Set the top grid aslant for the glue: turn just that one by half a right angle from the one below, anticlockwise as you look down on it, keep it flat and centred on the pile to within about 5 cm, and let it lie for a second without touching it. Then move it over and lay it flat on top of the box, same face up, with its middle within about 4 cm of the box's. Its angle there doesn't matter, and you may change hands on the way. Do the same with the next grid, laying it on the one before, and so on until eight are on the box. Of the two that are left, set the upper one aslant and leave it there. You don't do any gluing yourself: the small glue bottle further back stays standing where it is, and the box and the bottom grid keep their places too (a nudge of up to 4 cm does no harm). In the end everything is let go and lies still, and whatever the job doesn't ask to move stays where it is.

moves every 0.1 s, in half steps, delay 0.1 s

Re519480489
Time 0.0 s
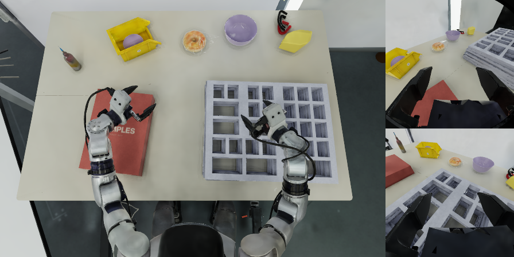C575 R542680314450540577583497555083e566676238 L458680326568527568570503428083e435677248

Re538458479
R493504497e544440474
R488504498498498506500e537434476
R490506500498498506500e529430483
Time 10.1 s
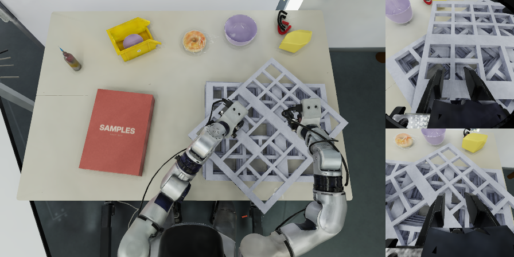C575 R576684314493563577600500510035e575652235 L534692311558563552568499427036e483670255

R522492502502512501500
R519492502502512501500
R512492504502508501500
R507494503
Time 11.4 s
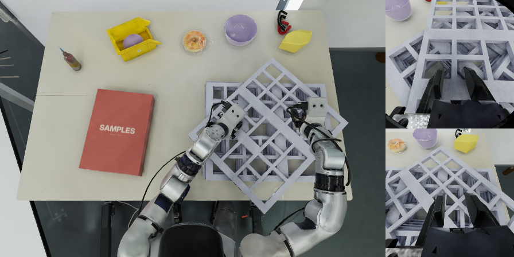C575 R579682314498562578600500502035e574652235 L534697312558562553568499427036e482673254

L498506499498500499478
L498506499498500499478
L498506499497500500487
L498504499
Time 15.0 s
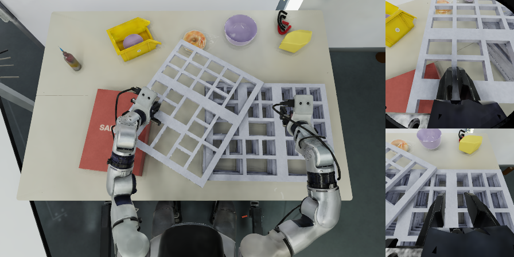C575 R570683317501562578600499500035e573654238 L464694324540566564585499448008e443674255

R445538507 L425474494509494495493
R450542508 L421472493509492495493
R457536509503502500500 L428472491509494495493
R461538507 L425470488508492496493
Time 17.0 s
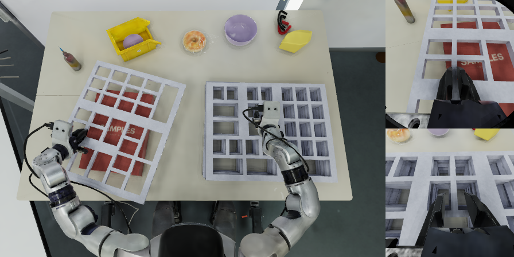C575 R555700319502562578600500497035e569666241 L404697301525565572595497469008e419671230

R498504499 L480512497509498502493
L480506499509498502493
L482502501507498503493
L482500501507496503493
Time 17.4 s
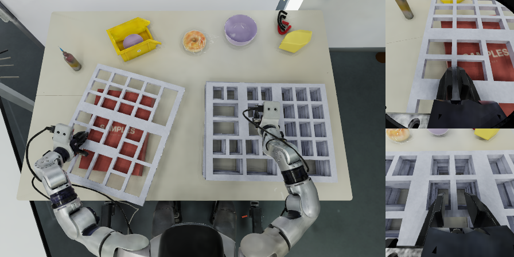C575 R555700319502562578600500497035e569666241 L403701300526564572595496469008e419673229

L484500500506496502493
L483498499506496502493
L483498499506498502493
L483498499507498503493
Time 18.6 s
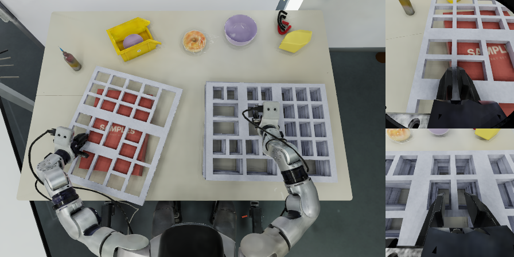C575 R555701319502562578600500498035e569666241 L401705299525563574595497470008e419674228

L494492501
L497494500
hold
hold
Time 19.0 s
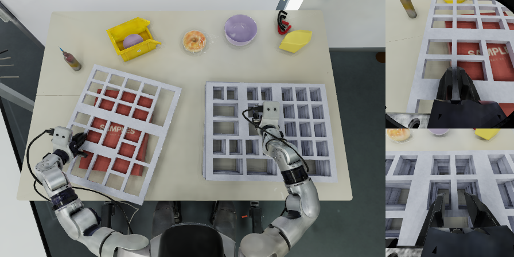C575 R555701319502562578600500498035e569666241 L401704300525562575595498470008e419674228

hold
hold
R500500500500498500485 L498508499
R497500500500496500485 L500516500
R500500500500498500485 L500516500
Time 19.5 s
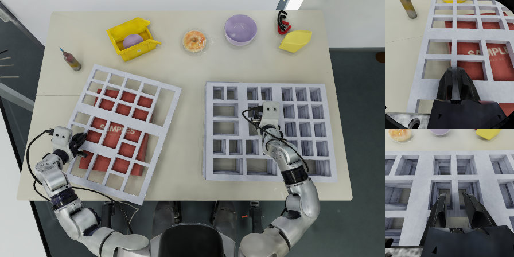C575 R555701319501562578600500499025e569666241 L400703300525562575595498470008e419674228

R503500500500500500492 L503514500
R504498501 L501510498
L503508500
L503508500
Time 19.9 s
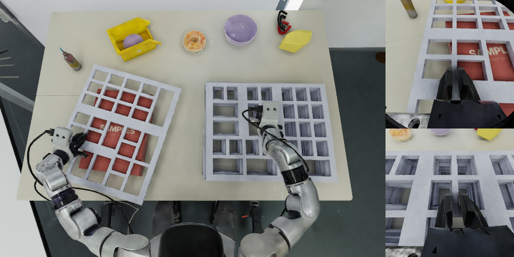C575 R555701319501562578600500499014e569666241 L400704300524562575595499470008e419674228

L503508500
R503500500500500500487 L503506500498500499528
R500498500500500500487 L503504500498500499528
R497500500500500500493 L503502500500500500521
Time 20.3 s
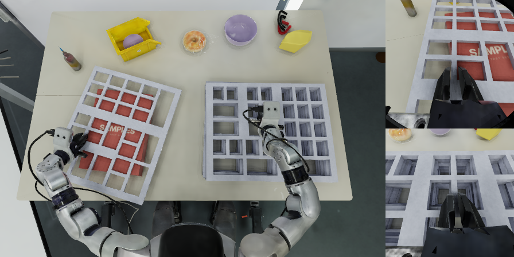C575 R555701319501562578600500499009e569666241 L400705299524562575595498470023e420675228

R497500500500500500493
R497500500500500500493
hold
hold
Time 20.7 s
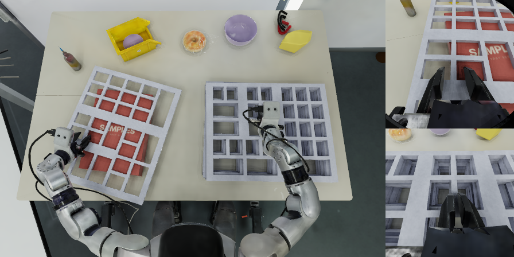C575 R555701319501562578600500499008e569666241 L401705299524562574595498470035e420674228

R496486499500494500493 L500470500
R491474498500488500493 L500440500
R484474495500476500493 L512436510
R476480491502466501493 L534448522503504497500
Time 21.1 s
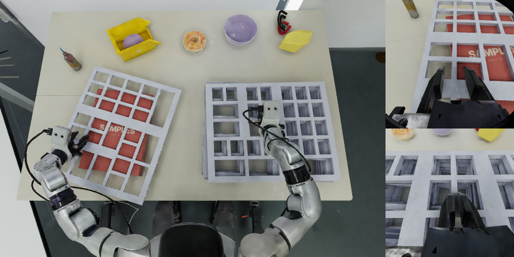C575 R554699318497563578600500504008e570665241 L400700299523563574596499471035e419673228

R476490488500458500493 L549456532503506497500
R479492488501458498493 L555458534498508499500
R480494487503458500493 L561462536498508499500
R483496486503458500493 L564472536497508500500
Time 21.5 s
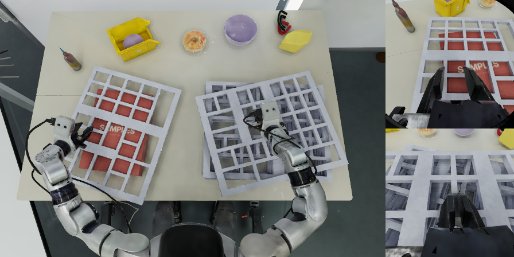C575 R550697316478563574596501527009e571662239 L408692305527561574594498467035e420670232

R483494486503458500493 L568486537497508500500
R487498484501460498493 L575496537497508500500
R490494484504460498493 L575504535499508502500
R491494482504458498493 L575504535499508502500
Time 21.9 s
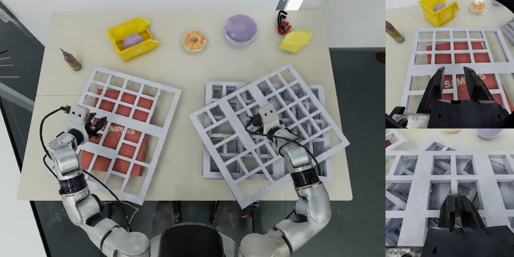C575 R546698312459563566586502551009e572660238 L421689312531562572593497462035e423670238

R494500485504464498493 L575500535499508502500
R497506487504470498493 L575498535500508503500
R502512494503484500493 L576500530500508503500
R503520497502492501493 L577500529500510503500
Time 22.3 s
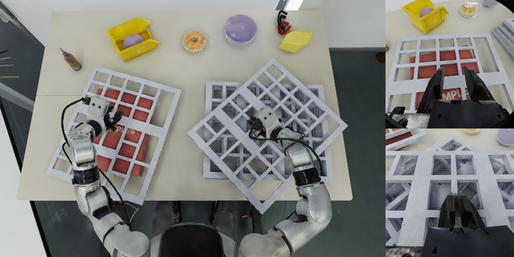C575 R544698310446562557573501568009e572660238 L435689318535562570590497457035e428671244

R503514500 L577498526500510503500
R504506501 L575496525500508503500
R503502500500500500528 L578496521500508503500
R503500500500502500528 L583496521500510503500
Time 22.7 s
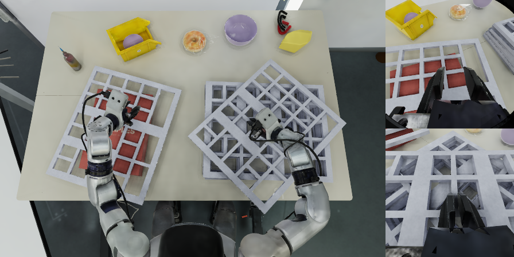C575 R544700309445562556572501570012e572661238 L448690322539562568588496452035e434672250

R503472500500502500520 L579494520502508504500
R504442501 L581494517502510504500
R513444503502508501500 L577496513502508504500
R526464503500516503500 L582496510500508503500
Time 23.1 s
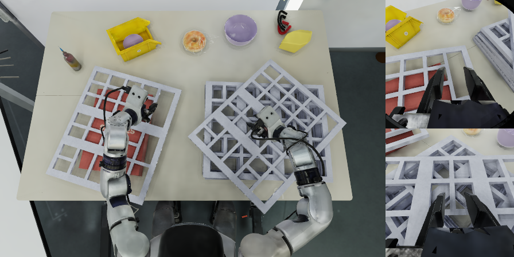C575 R545695310446562557573500569035e573659238 L463689325543562566585497447035e441672254

R536482503500522503500 L581494508502508504500
R539484506500526503500 L585494506502510504500
R539486506502526501500 L584494504502510504500
R539486506502526501500 L587494501502510504500
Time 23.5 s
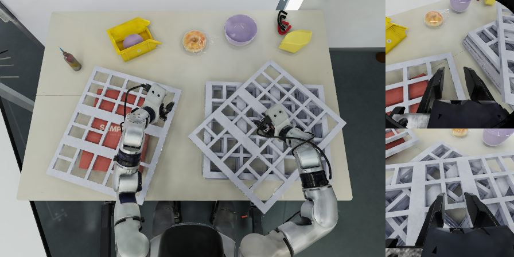C575 R551692310454562563581501559035e574656236 L477690325547562563582497443035e449673257

R542484505502524501500 L585494496503510503500
R542484505502524501500 L585494494503510503500
R543486507502526501500 L583492492503510503500
R543486507502526501500 L584490491502510504500
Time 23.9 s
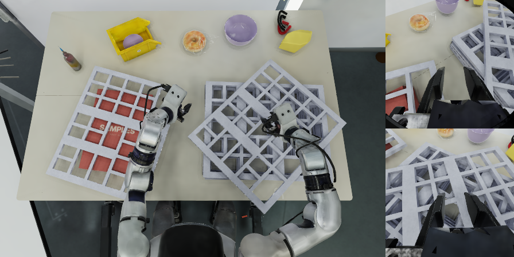C575 R557690311463562569588500547035e575655235 L492690324550562560579496438035e458673259

R546486506500528503500 L581490488503508505500
R547486505500528500500 L581492486503508505500
R547486505500528500500 L585496481505510504500
R546484506502526501500 L579500481505510504500
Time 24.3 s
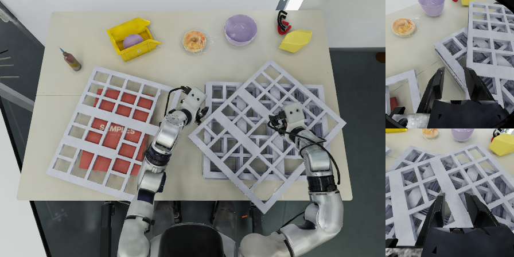C575 R564689312474563573594500534035e575654234 L506690321553563557575496434035e466672259

R548482508502526501500 L582504478506510502500
R548482508502528501500 L580506480506510502500
R533486504502518501500 L554500487506506502500
R529488503502516501500 L550502486506506502500
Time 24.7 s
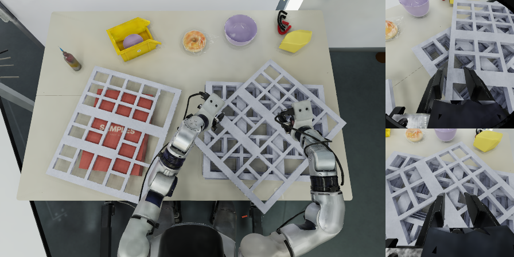C575 R571687313485563576598500520035e575654234 L519693317556563554572496431035e474673257

R527488504503516500500 L548500488506506502500
R532486505503518500500 L554504484506508502500
R520488503502512501500 L534500489505506504500
R516490503502510501500 L532494492507506503500
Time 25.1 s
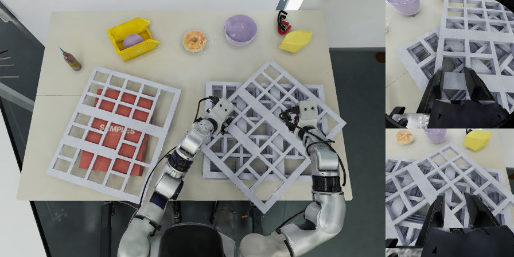C575 R575686314491563577599500511035e575653234 L526696315557564552570496429035e478673256

R516492503502508501500 L532494489506506502500
R515492504502508501500 L536494488507506501500
R513494503502508501500 L532492489507506501500
R513494503502508501500 L526494493506504502500
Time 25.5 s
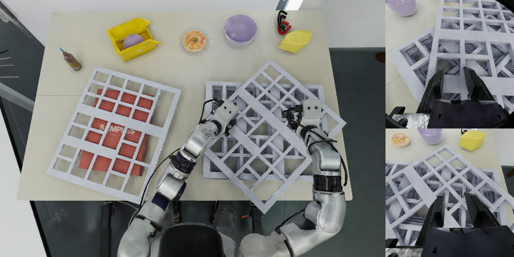C575 R577686314495563578600500507035e575653235 L529696313557563552570496428035e480673255

R512492502502506501500 L525496492505504504500
R512494502502506501500 L525496492506506502500
R512494502502506501500 L528490491507506501500
R509494502 L523488493507506501500
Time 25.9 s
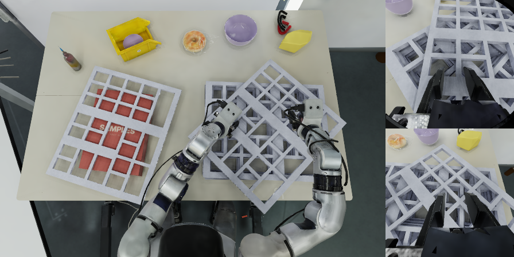C575 R578685314497563578600500504035e575653235 L531697312557563552569496428035e481673254

R506494502 L518492494506504502500
R503494503 L515490497506504502500
R502494501 L511490499506504502500
R502496501 L513490497506504502500
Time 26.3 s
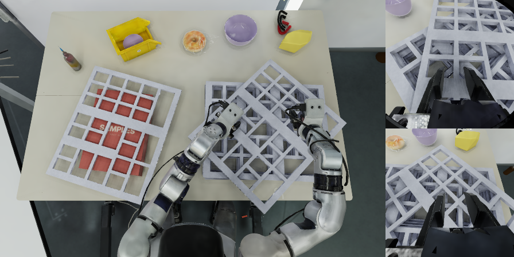C575 R579685314498563578600500503035e574653235 L532698312558563552569496428035e482673254

R502496501 L514486496506504502500
R503496500 L511490496506504502500
R502498501 L507492498
L503496500
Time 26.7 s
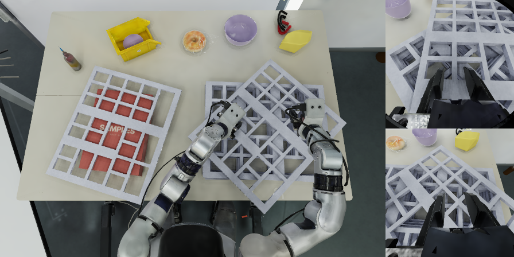C575 R579685314498563578600500503035e574653235 L534697312558563552568498427035e482673254

hold
hold
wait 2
L501516498
L501532496
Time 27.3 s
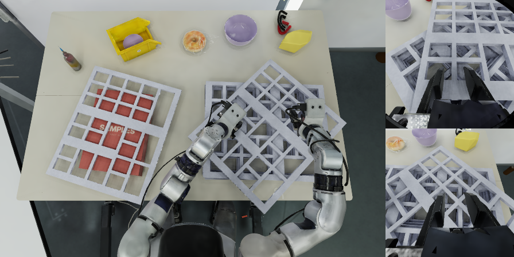C575 R579685314498562578600501502035e574653235 L534696312558562553568499427035e482673254

L500530497
L500518497
L500508497497498500478
L500508497497498500478
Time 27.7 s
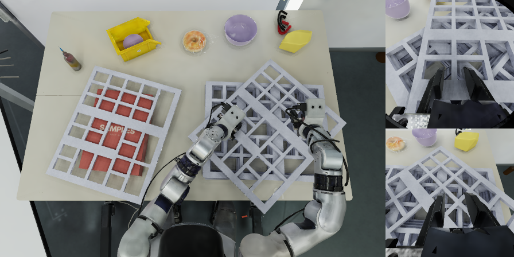C575 R579685314498562578600501502035e574653235 L534699312558562553568499427031e482675253

L500508497497498500487
L496508499
L497508497
L498506499
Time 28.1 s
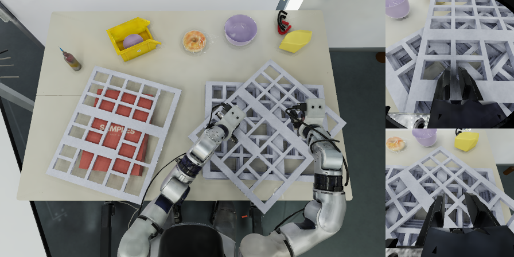C575 R579685314498562578600501502035e574653235 L534699311558562553568499427014e482675253

L498506499
L498506499499500502487
L498504499499500502487
L500504497499500502493
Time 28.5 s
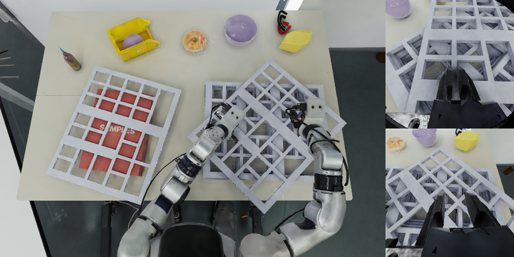C575 R579685314498562578600501502035e574653235 L534700312557562554569499427008e482675253

L500504497499500502493
L500504497499500502493
L496482499
L494462501
L469458513498498499493
L446458529501494496493
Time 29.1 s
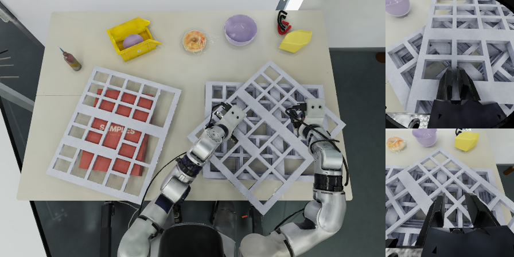C575 R579685314498562578600501502035e574653235 L533698311556565552569499427008e482674254

L440462536505494494493
L443470529505496494493
L440478526505496494493
L436480528505494497493
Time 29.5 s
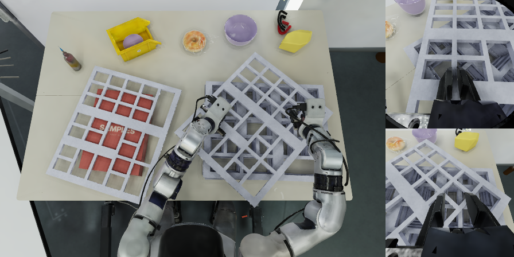C575 R579685314498562578600501502035e574653235 L520695317553565555573499432008e476673256

L439480525505496497493
L436480525505496497493
L434482524507496495493
L434480521505494494493
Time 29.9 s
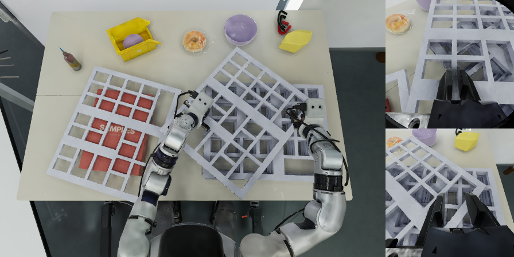C575 R579685314498562578600501502035e574653235 L507696321549565558576499435008e468675258

L432478520505494494493
L437476518507496495493
L433478516507496495493
L429478515507494495493
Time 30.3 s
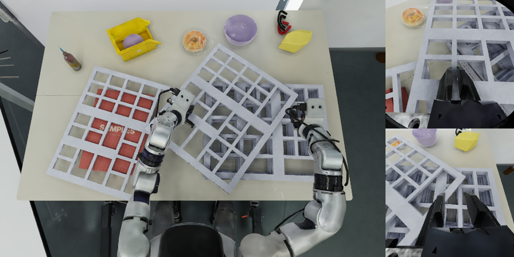C575 R579685314498562578600501502035e574653235 L493696323546565560579499439008e460675258

L431476516507494495493
R485500503 L430474513508494493493
R471500505500502500500 L427474511509494495493
R459498506 L428474509509494495493
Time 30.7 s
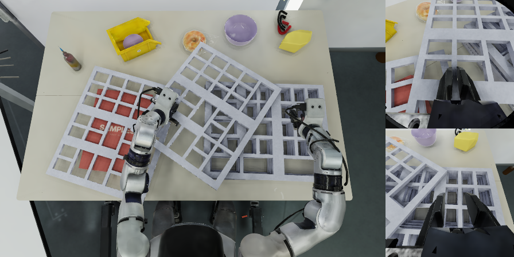C575 R579685315499562578600500501035e574653235 L480696325543566562583499444008e452675257

R441500509 L430470508509494495493
R434506509500502500500 L429470505508494493493
R427506511 L426470502508492496493
R437522508 L426466499508494496493
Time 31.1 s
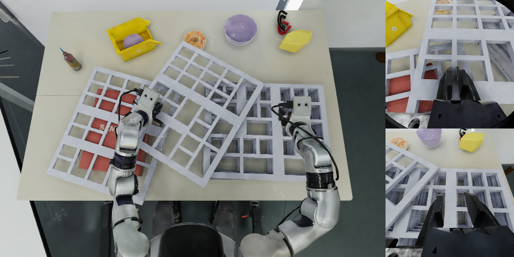C575 R569685317500562578600500500035e573656237 L466696324540566564585499448008e444675254

R445538507500502500500 L426462497509494495493
R451542507 L426458497509494495493
R455536508 L428462494509494495493
R462532508 L426466490510492498493
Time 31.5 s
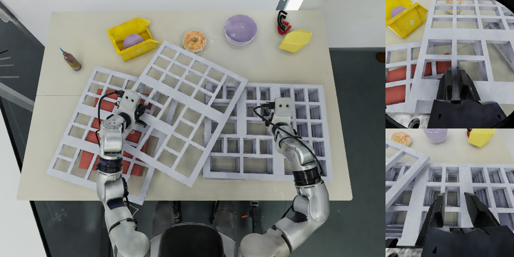C575 R560692318501563578600500499035e571661240 L453694322537566566588498452008e437674251

R467534506 L426472487508492496493
R480530502 L427470485511494496493
R494522501 L427472485511494496493
R500516500 L427474482510494498493
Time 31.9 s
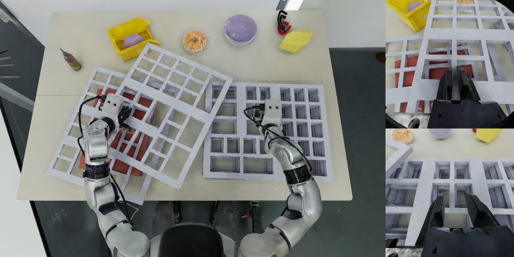C575 R555698319501562578600501499035e569664241 L440693319534566567590498457008e431673246

R497516500 L427474480508492496493
R497518500 L424472477510492498493
R498518499 L428474478510492498493
R500516500 L428472475510494498493
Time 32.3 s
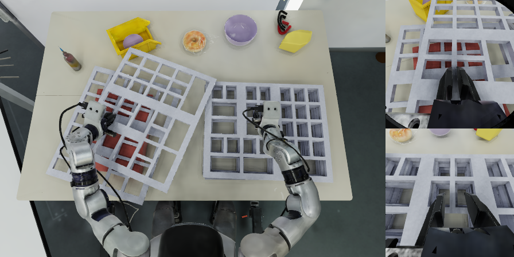C575 R555700319501562578600500499035e569666241 L427694314530566569592498461008e425672241

R500512500 L423470471510492498493
R500512500 L427472470510492498493
R500508497 L428476468511492499493
R498506499 L431482468511494499493
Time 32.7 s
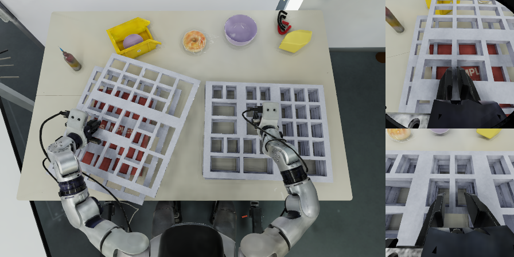C575 R555702319501562579600500499035e569667241 L414694307527566570594497466008e421671235

L431480470513494500493
L454474484513496500493
L471486492511498499493
L477496494510498500493
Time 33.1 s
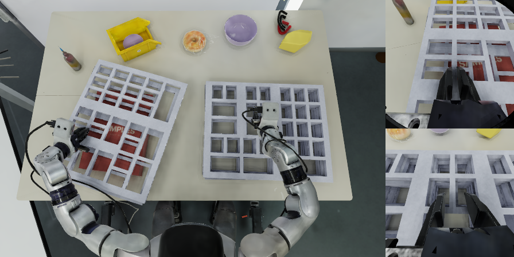C575 R555703319501562579600500499035e569667241 L405696302525565571595497469008e419671231

L477504494509498502493
L481502498509498502493
L483498499510498500493
L482496501509498502493
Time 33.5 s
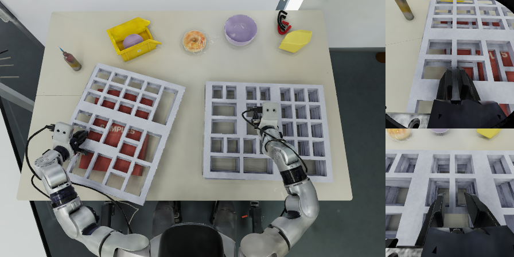C575 R555703319501562579600500499035e569667241 L403700300526565572595496469008e419672229

L482494501509498502493
L483494499509498502493
L483494499509498502493
L484492500506498502493
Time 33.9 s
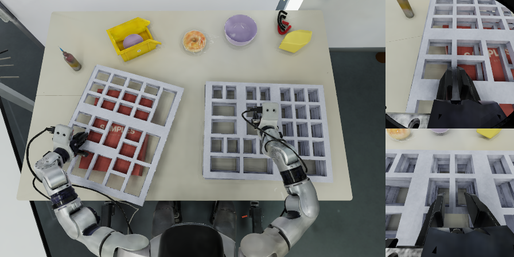C575 R555703319501562579600500499035e569667241 L402702299526564573595496469008e419673229

L486488502506498502493
L489486501506498502493
L490484502506498502493
L490484502506498502493
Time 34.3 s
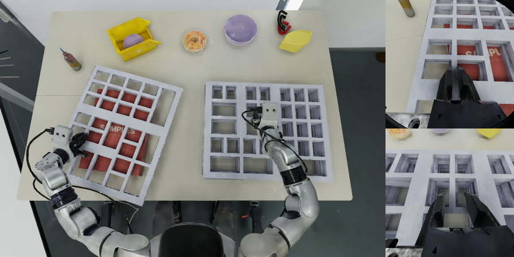C575 R555703319501562579600500499035e569667241 L402703299526563573595496470008e419673229

L490484502506498502493
L492486501
L494488501
L497490503
